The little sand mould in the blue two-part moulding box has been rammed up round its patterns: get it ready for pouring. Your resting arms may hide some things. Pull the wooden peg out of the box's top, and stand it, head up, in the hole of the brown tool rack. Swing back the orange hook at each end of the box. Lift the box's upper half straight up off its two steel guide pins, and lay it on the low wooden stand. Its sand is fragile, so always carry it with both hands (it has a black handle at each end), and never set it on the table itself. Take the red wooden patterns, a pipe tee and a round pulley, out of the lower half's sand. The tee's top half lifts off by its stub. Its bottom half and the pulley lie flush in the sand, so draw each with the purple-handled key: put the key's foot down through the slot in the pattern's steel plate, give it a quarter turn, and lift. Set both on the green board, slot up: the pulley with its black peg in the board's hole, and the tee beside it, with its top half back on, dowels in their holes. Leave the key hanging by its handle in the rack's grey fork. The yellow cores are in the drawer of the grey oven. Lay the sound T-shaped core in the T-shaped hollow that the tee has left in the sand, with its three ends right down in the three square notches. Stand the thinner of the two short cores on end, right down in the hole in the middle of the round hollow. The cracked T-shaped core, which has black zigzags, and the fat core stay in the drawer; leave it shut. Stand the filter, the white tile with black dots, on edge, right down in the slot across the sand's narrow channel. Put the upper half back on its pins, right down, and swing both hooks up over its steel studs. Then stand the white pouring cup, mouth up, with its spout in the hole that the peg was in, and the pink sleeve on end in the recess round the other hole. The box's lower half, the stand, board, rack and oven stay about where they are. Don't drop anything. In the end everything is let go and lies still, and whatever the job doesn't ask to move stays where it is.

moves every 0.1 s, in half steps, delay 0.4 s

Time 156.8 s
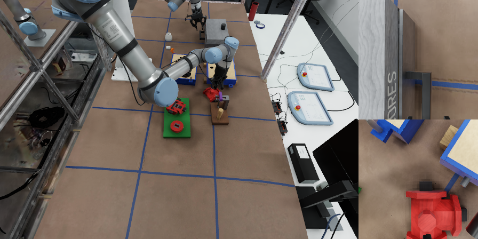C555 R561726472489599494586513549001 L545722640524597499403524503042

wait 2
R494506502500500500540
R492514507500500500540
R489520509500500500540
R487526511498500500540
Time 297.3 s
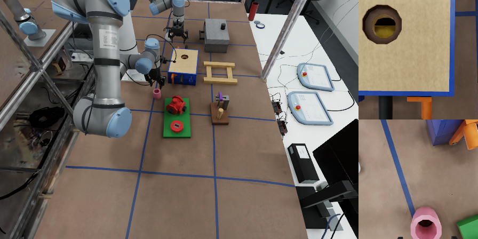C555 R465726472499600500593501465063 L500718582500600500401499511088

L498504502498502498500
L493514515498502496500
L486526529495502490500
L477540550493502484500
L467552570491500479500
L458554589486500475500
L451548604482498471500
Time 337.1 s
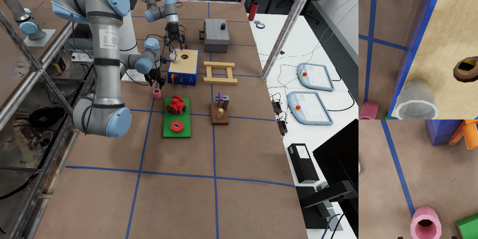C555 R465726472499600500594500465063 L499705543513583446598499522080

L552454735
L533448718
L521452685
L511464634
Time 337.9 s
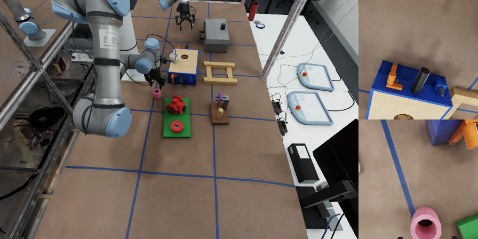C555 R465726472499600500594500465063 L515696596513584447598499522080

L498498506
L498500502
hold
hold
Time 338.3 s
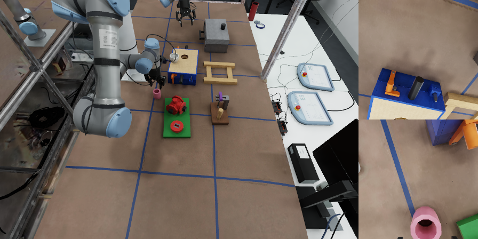C555 R465726472499600500594500465063 L516695601513583447598499522080

hold
hold
R500512500
R500524500
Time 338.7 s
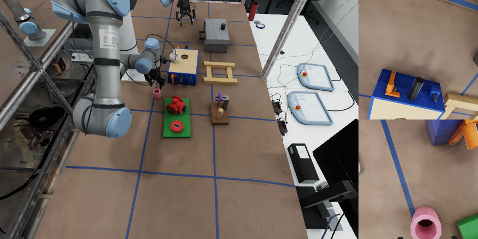C555 R465726472499600500594500465063 L515695602513583447598499522080

R500536500
R500544500
R500536500
R500538500
R500540500
R500542500
R500542500
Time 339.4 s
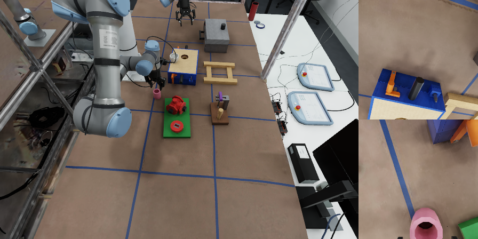C555 R465730472499600500594500465063 L515695602513583446598499522080

R500536500
R500530502
R500524502
R500520502
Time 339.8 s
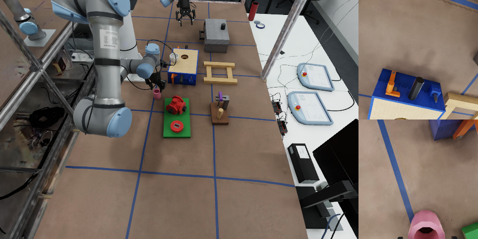C555 R465735472499600500594500465063 L515695601513583447598499522080

R500516502
R500512500
R500508500
R500504500500500500460
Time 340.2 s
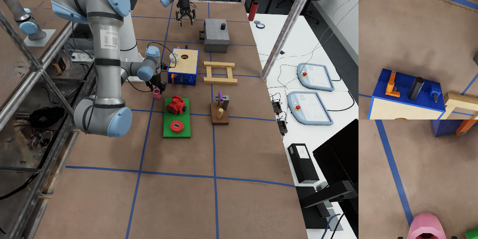C555 R465739472499600500594500465063 L515695601513583447598499522080

R500502500500500500460
R500502500500500500460
hold
R500502500500500500460
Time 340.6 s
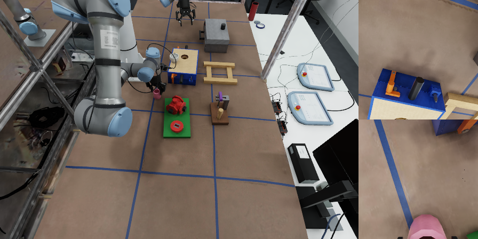C555 R465740472499600500594500465063 L515695602513583447598499522080

R500502500500500500460
R500502500500500500460
R500502500500500500460
hold
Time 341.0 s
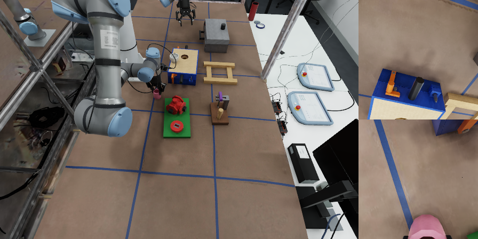C555 R465740472499600500594500465050 L515695602513583447598499522080

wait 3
R500492498
R500484498
R500474498
R500462500
R500456498
R500452498
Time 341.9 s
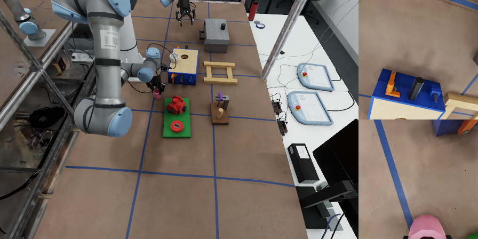C555 R465740472499600500594501465050 L515695602513583447598499522080

R500456498
R500466498
R500478498
R500486498
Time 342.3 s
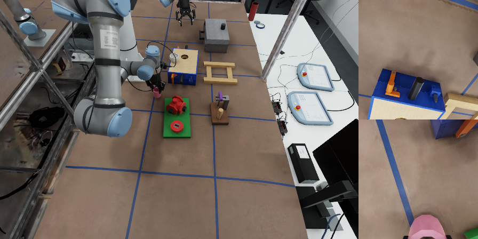C555 R465736473500600500594500465050 L515695602513583447598499522080

R500492498
R502496498
R502498498
hold
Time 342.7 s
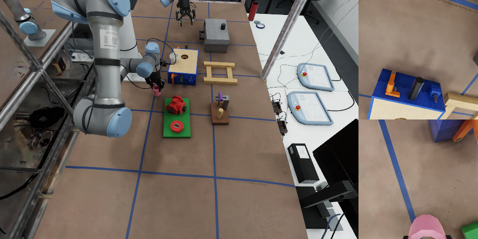C555 R465732473500600500594500465050 L515695602513583447598499522080

hold
hold
hold
R524478526506506498490
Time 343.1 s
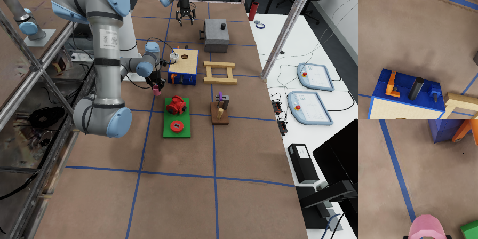C555 R465731472499600500594500465050 L515695602513583447598499522080

R584418588524518492490
R663326661545532487490
R651336650543528489490
R618366616534522492490
R647310630543524487490
R611350597531518490490
R640290615541520485490
R606334587531514488490
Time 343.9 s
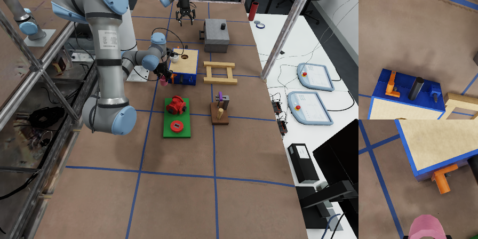C555 R481715488504599515589503455050 L515695602513583447598499522080

R595340576529512488490
R564388550522508493490
R540426531514506495490
R521458519508504497490
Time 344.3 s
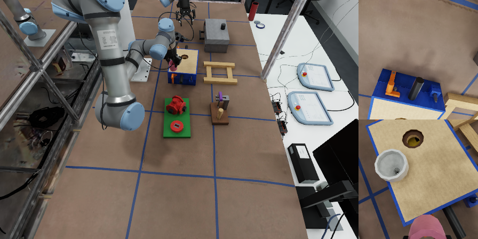C555 R496695501511595529585506448050 L515695602513583447598499522080

R511476511
R505488508
R502492504
R500496504
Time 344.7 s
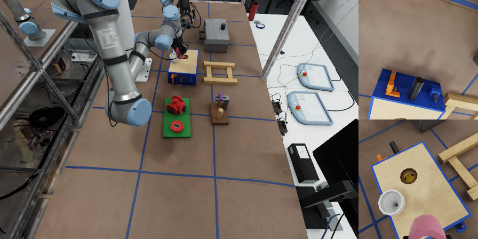C555 R503682506515592536584507446050 L515695602513583447598499522080

hold
hold
hold
R507518520
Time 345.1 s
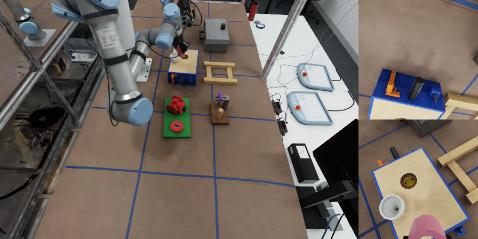C555 R504681507515592537584508446050 L515695602513583447598499522080

R527554574494502500490
R544596647488506499490
R549624715482510499490
R539604688484508499490
R526598701482508497490
R513574667486506497490
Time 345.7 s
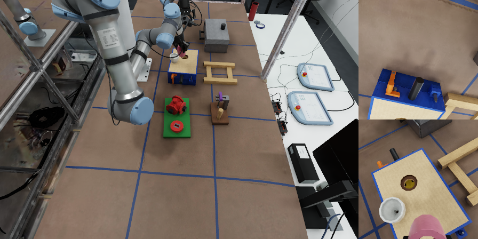C555 R506684512516592536583507445050 L515695602513583447598499522080

R506552624490504499490
R501532580494502498490
R499518544
R499510520
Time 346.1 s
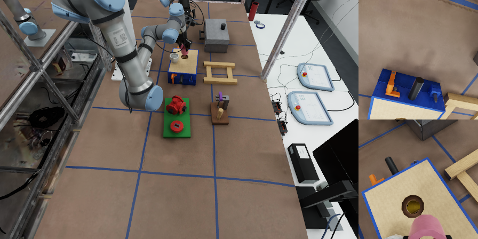C555 R511697536518594528581502442050 L515695602513583447598499522080

R499506510
R498504504
hold
hold
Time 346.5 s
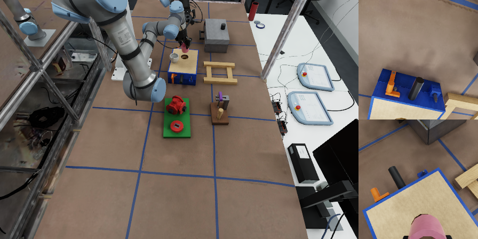C555 R511700546519595526581500441050 L515695602513583447598499522080

hold
hold
hold
R500510498
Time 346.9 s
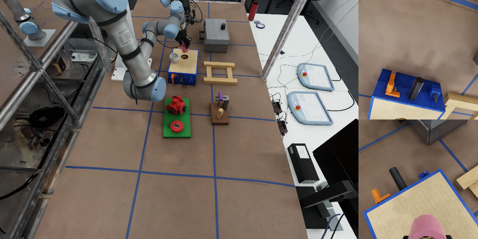C555 R511701547519595526581500441050 L515695602513583447598499522080

R500522498
R502532498
R502540498
R502544500
R500542500
R500536500
R500534498
R500530498
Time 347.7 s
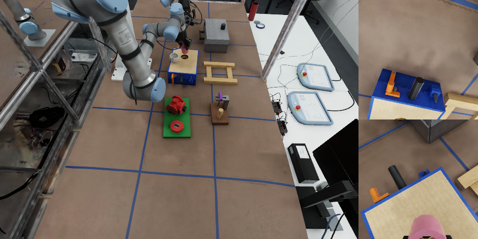C555 R511705547519595526581500441050 L515695602513583447598499522080

R500530498
R500524498
R500522498
R500520498
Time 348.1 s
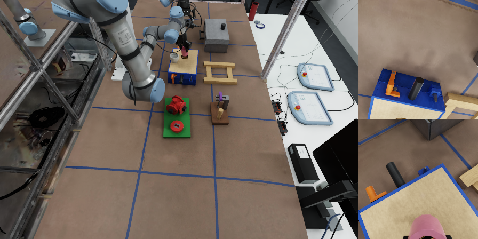C555 R511709547519595526581500441050 L515695602513583447598499522080

R500518498
R500518498
R500514498
R500510498
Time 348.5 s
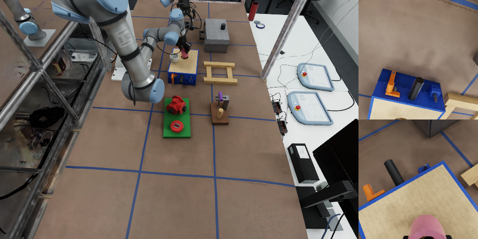C555 R511712547519595526581500441050 L515695602513583447598499522080

R500508498
R498506496
R498504494
R495502492
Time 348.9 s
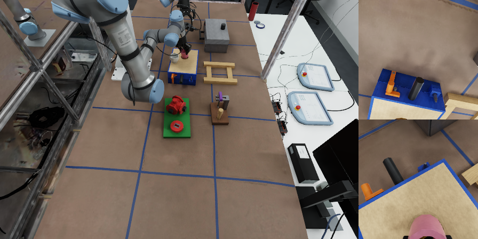C555 R511713547519595526581500441050 L515695602513583447598499522080

R495500492
R496500496494500504490
R498500498489500509490
R500500500485500511490
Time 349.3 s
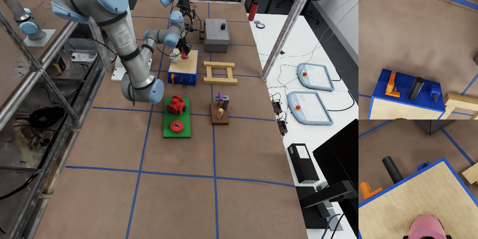C555 R511714546518595526581500441050 L515695602513583447598499522080

R502500504483500513490
R504500504481500513490
R504500504481500515490
R504500504485500511490
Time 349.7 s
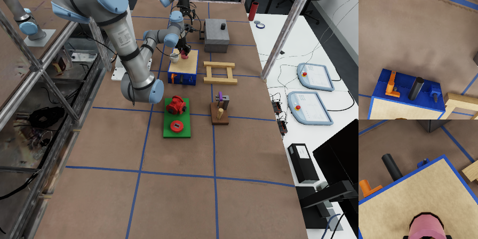C555 R510714546517596523581500441050 L515695602513583447598499522080

R504500502485500511490
R504500504485500511490
R504500504485500511490
R504500504485500511490
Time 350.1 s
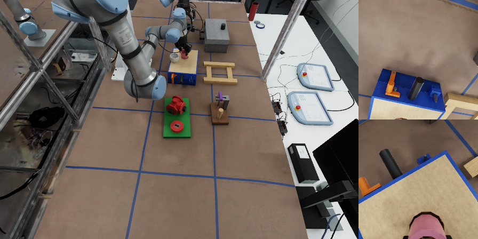C555 R510715546511598516581500441050 L515695602513583447598499522080

R504500504485500511490
R504500504485500511490
R504500504483500513490
R504500502485500511490
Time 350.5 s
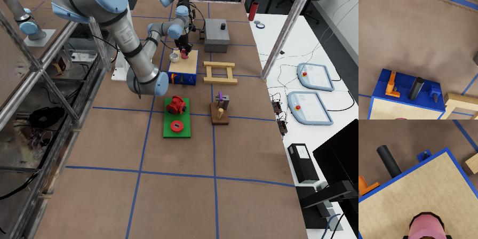C555 R511715547507599510581500441050 L515695602513583447598499522080

R502500502489500509490
R502498500494500504490
hold
hold
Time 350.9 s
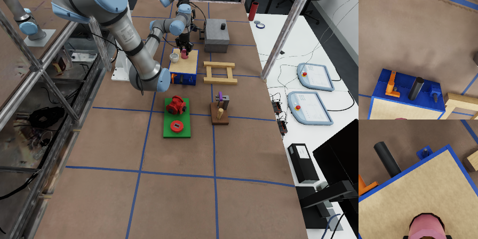C555 R511715547502600503581500441050 L515695602513583447598499522080

hold
hold
hold
hold
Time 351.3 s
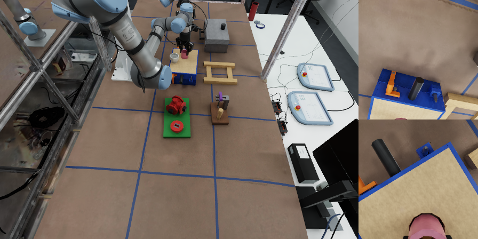C555 R511716547500600500581500441050 L515695602513583447598499522080

hold
hold
hold
R500500502
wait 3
R500502502500500500517
R500502500500500502517
R498502500500500502517
R498502500498500502517
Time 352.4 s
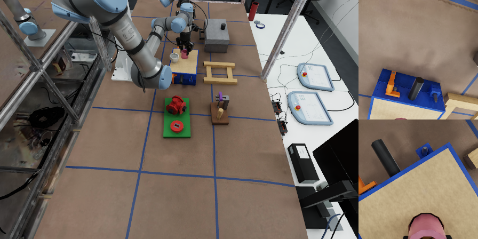C555 R511715547500600500581500441050 L515695602513583447598499522080

R500502500500500500516
hold
hold
hold
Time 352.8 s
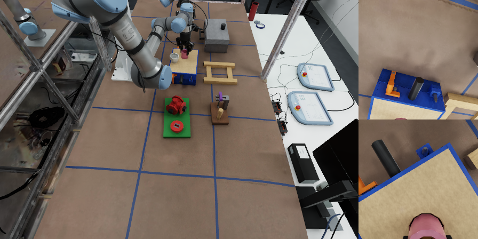C555 R511715547500600501581501441066 L515695602513583447598499522080

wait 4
R498488498
R498476500
R498464500
R500456500
R500450502
R500448504
R500458504
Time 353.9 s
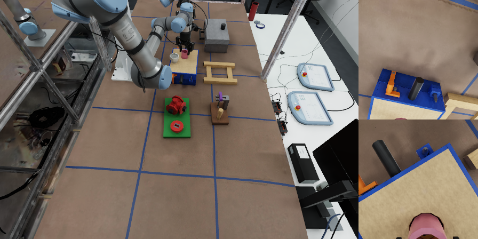C555 R511714547500600500581500441067 L515695602513583447598499522080

R500458504
R500456504
R500460504
R500468504
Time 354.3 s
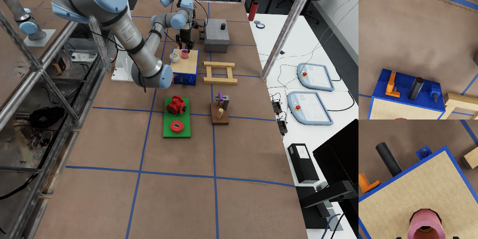C555 R511709547500600500580500441067 L515695602513583447598499522080

R500478504
R500486504
R500490502
R500494502
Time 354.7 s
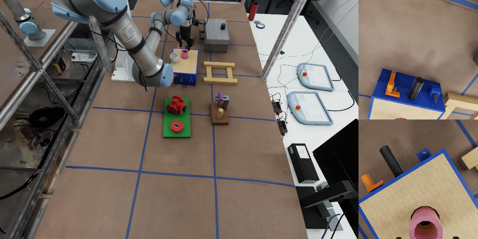C555 R511705547500600500580500441067 L515695602513583447598499522080

R500496502
hold
hold
hold
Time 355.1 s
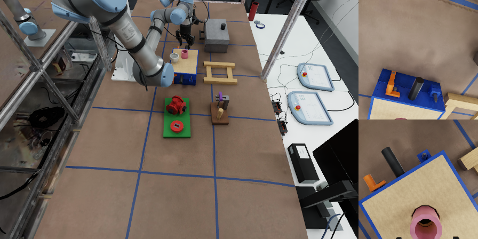C555 R511703547500600500581500441067 L515695602513583447598499522080

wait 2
R499506488
R495512454
R489518402
R479520343
R468518288
R453508245
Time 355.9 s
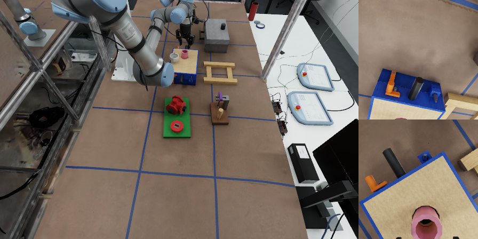C555 R511703547500600501581500441067 L515695602513583447598499522080

R458502292
R445486279
R433470274
R422456265
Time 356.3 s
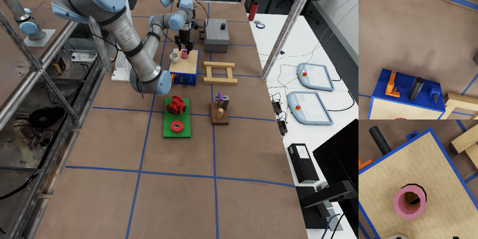C555 R509705527500600501581500441067 L515695602513583447598499522080

R414444271
R418442301
R434448350
R453464403
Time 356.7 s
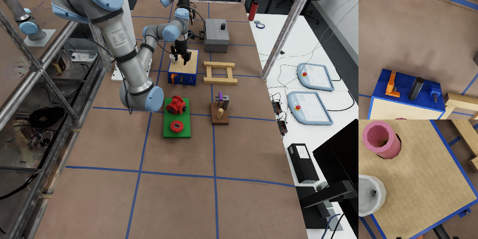C555 R502703500500600501581500441067 L515695602513583447598499522080

R472476444
R484488471
R493494484
R495498492
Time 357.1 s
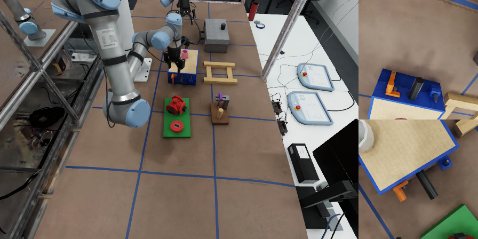C555 R493697478500600501581500441067 L515695602513583447598499522080

R498498496
hold
hold
hold
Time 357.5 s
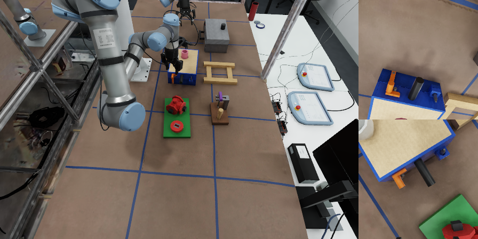C555 R491696474500600501581500441067 L515695602513583447598499522080

hold
hold
hold
hold
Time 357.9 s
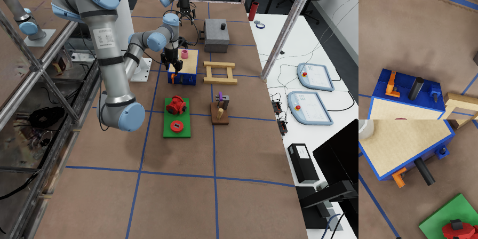C555 R491695474500600501581500441067 L515695602513583447598499522080

hold
hold
hold
hold
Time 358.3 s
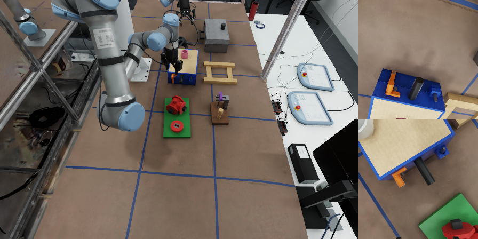C555 R491695474500600501581500441067 L515695602513583447598499522080

hold
hold
hold
hold
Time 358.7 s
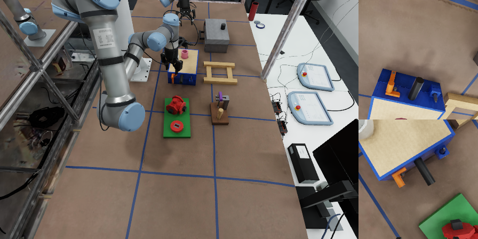C555 R491695474500600501581500441067 L515695602513583447598499522080

done
